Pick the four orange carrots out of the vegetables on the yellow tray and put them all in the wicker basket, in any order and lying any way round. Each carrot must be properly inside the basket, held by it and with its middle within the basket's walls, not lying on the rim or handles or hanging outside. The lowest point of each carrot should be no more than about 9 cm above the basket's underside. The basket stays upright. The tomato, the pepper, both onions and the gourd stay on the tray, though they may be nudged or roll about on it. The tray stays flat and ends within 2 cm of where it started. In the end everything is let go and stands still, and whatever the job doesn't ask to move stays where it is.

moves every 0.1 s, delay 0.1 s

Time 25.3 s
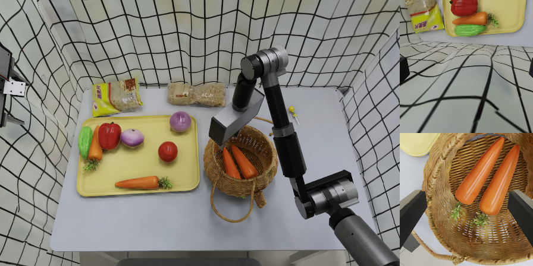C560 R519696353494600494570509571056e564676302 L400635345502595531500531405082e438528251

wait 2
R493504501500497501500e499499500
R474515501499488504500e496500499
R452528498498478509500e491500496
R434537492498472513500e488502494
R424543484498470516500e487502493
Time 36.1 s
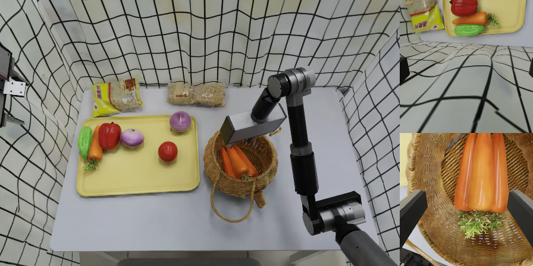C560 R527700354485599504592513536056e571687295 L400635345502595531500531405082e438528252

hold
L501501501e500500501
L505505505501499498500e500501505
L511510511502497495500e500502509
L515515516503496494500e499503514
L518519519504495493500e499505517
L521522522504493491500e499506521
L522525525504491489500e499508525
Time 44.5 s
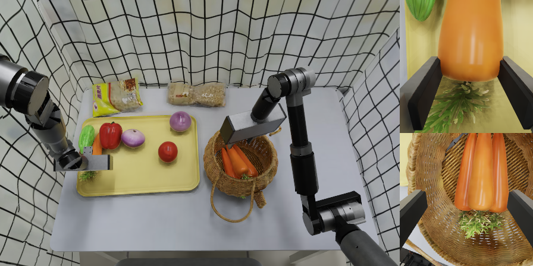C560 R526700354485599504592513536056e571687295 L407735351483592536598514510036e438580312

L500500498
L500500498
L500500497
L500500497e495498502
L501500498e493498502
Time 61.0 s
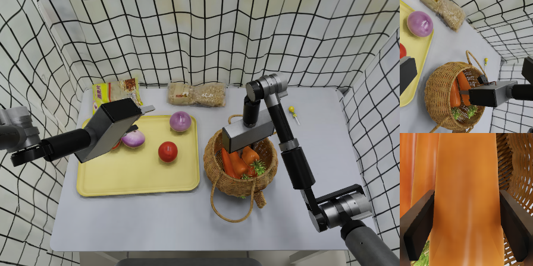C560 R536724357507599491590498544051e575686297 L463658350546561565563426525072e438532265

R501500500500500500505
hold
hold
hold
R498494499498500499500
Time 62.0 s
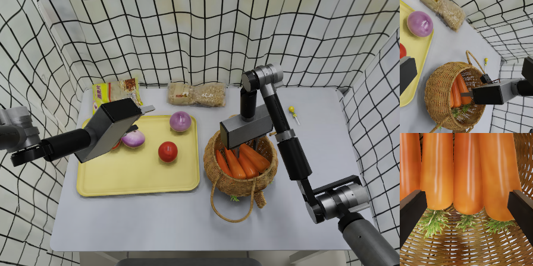C560 R535718355511598482590498543056e571681302 L463658350546561565563426525072e438532265

R498494500
R499498501
hold
Re505500501
R492489502504500502500e497499500
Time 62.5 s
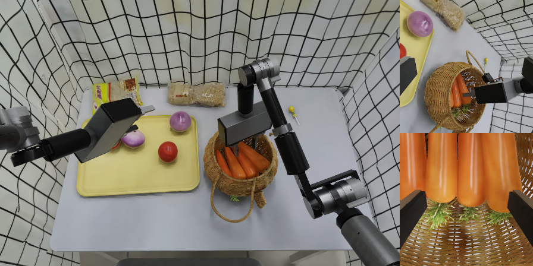C560 R533716355511597479590499543056e568677303 L463658350546561565563426525072e438532265

R475461505512499504500e485495499
R456432502519499508500e478489501
R451418497523499510500e475486502
R457424491521499510500e477486501
R473450491514499508500e485491500
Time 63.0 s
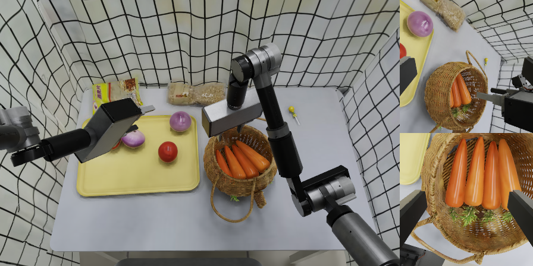C560 R514683355497599512590497543056e561674304 L463658350546561565563426525072e438532265

R489481496506499503500e495497500
R498498499
R500501499
hold
hold
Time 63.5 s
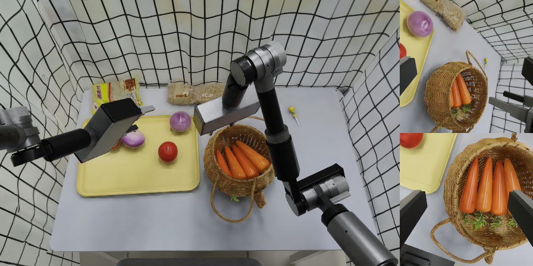C560 R511678354494598517590498543056e558672303 L463658350546561565563426525072e438532265

hold
hold
hold
hold
hold
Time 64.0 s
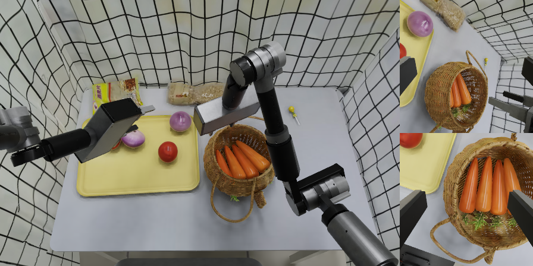C560 R512678354494598517590497543056e558672303 L463658350546561565563426525072e438532265

hold
hold
hold
hold
hold
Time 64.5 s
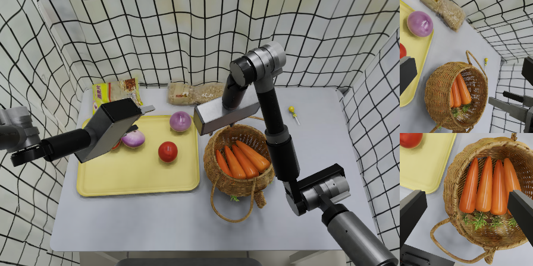C560 R511678354494598517590498543056e558672303 L463658350546561565563426525072e438532265

done
